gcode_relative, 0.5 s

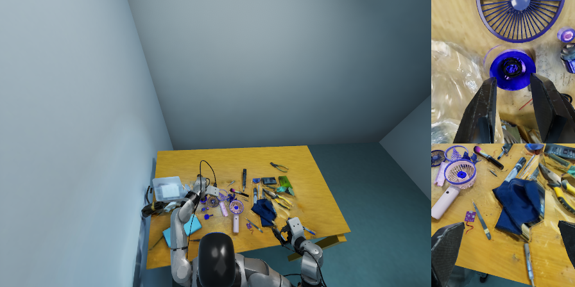R 161 -290 166, 75 29 -60, 33 -94 -4, 82. L 361 71 38, -1 1 -100, -99 13 1, 26. Camera -51 8 990, 65 -2 -76, -4 -100 -1

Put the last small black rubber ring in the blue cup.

T2 G91 G1 X-9.1 Y8.8 Z45.5 A-0.1 B-0.2 C0.0 S45.5
